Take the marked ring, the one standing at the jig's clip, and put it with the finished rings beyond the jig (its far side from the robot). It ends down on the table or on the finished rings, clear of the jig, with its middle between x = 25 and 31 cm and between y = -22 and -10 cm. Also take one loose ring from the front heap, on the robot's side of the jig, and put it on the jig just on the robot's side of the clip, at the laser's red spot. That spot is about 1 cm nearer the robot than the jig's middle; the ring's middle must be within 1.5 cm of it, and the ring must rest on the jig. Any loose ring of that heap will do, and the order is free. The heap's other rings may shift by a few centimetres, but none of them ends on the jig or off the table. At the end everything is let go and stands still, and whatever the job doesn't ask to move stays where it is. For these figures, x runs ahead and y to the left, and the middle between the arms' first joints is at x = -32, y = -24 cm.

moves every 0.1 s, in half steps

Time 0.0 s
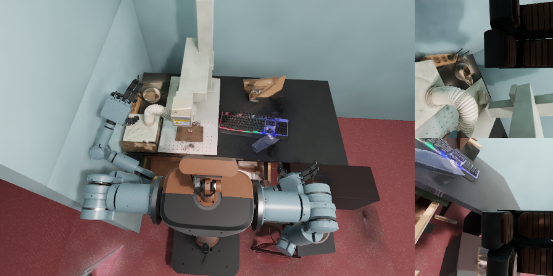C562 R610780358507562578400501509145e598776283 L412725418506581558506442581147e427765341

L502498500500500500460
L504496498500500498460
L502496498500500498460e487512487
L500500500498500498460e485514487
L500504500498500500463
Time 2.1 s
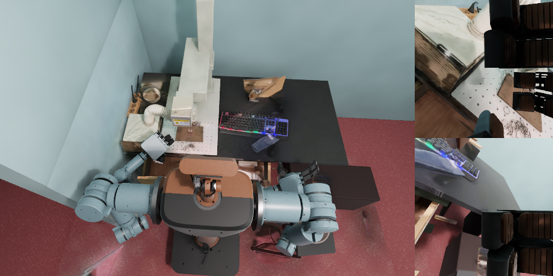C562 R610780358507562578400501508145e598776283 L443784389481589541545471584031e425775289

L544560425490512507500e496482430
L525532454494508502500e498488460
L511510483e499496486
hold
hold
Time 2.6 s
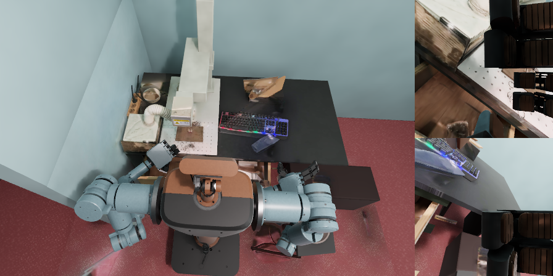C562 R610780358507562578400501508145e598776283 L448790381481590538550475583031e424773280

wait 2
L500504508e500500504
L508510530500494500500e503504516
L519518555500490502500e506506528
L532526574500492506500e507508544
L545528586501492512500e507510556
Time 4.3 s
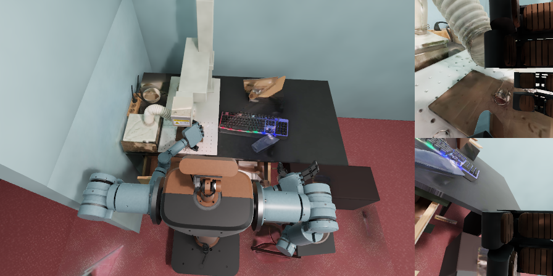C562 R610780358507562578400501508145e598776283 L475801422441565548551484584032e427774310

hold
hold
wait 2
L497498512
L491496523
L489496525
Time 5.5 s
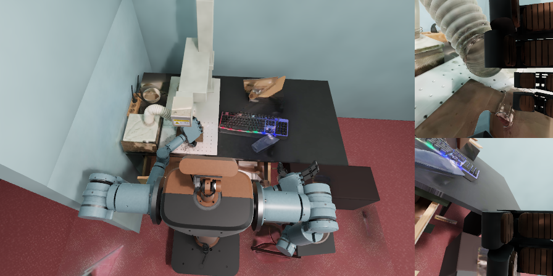C562 R610780358507562578400501508145e598776283 L473801429441564549551484584032e426773316

L500516498
L502512498
L500508502500500500491
L500508502500500500491
L500508504500500500488
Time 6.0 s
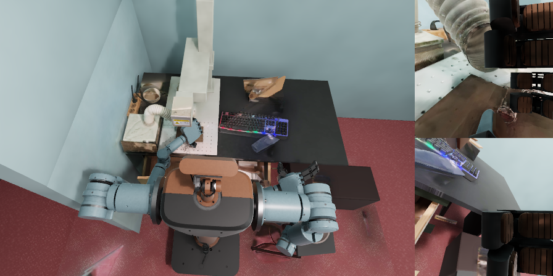C562 R610780358507562578400501508145e598776283 L473804429441564549552484584019e426773316

L500506506500500500491
L500504506500498500493
L500504504500500500494
hold
hold
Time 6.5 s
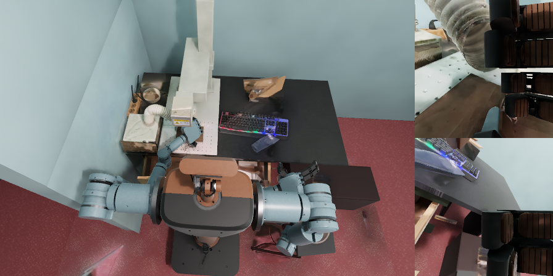C562 R610780358507562578400501508145e598776283 L473805430441564549551484584005e427773317

L500492500
L500486500
L504488504
L508494506
L510496505
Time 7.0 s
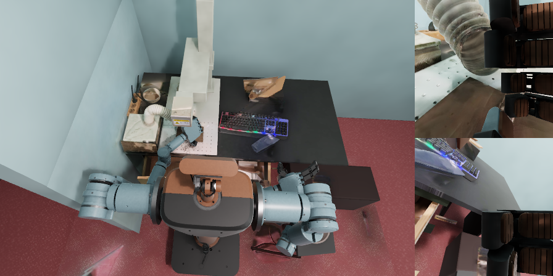C562 R610780358507562578400501508145e598776283 L474803431441564548551484584005e427772318

L510496503
L508494504
L506496504
L506498504
L514490507
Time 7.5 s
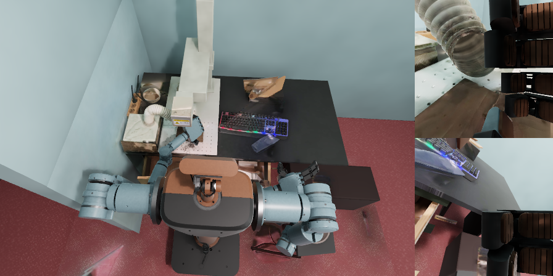C562 R610780358507562578400501508145e598776283 L476801432441564548551484584005e428772319

L523484511
L514488507
L502496502
hold
hold
L507502510500502496500
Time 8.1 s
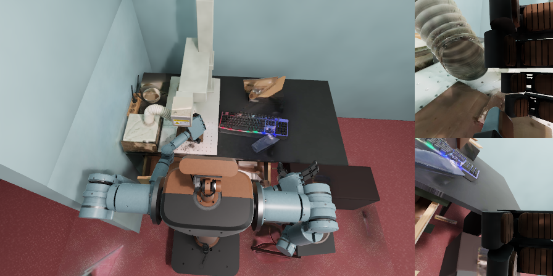C562 R610780358507562578400501508145e598776283 L479800433441564549551483584005e430770322

L513504521500506494500
L513502521498506494500
L511502521498506496500
L511504525500506496500
L511504525500506494500
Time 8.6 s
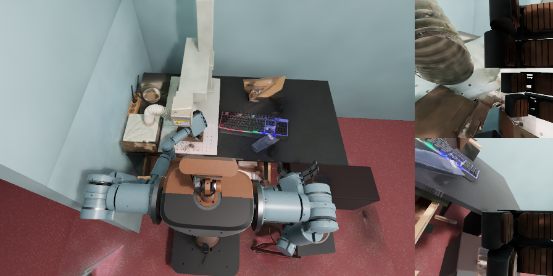C562 R610780358507562578400501508145e598776283 L481801439446567551555482581005e431768328

L511504523500506494500
L507502516500504496500
L507504518498506494500
L509506524500506494500
L507504522500504496500
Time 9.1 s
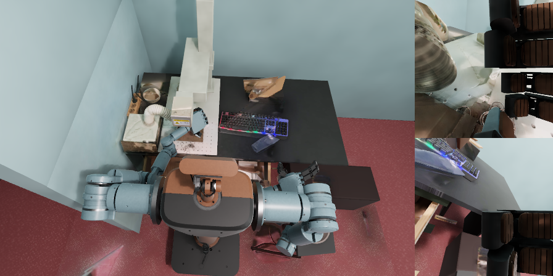C562 R610780358507562578400501508145e598776283 L484802445452569554559479578005e432763337

L507506518498506496500
L503502514
L505500512500502496500
L505504514500504496500
L505504514500504496500
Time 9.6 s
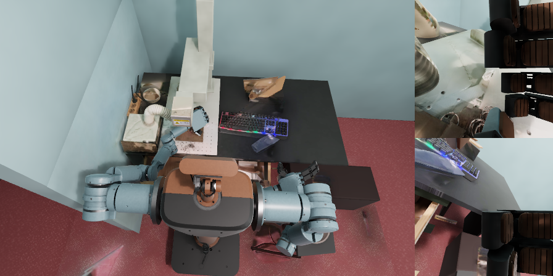C562 R610780358507562578400501508145e598776283 L486803449457571556561478576005e432759344

L502504508
L500506506
L500508506
L500506504
L500504502
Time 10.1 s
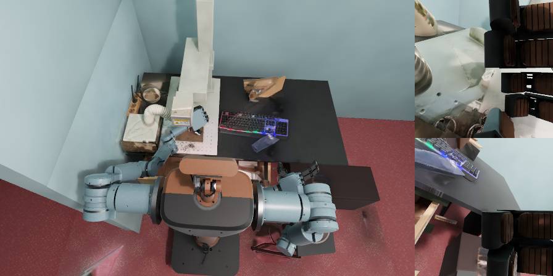C562 R610780358507562578400501508145e598776283 L485805451457571556562477575005e432756347

L500504500
L500504500500500500513
L500500500500500500513
L500500500500500500506
hold
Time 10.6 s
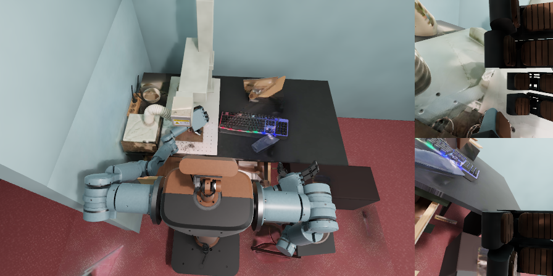C562 R610780358507562578400501508145e598776283 L485805451457571556562477575013e432755348

hold
hold
L500496500500500500510
L500492500500500500510
L502480498500500500515
L504468494500500500512
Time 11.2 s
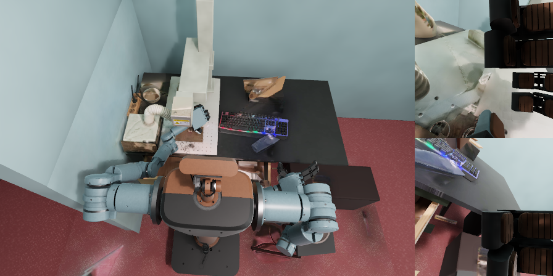C562 R610780358507562578400501508145e598776283 L486801450459572556561477576030e432756346

L502480496502500502505
hold
hold
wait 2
L500500496498500498500e498502500
L503498488496502492500e499508490
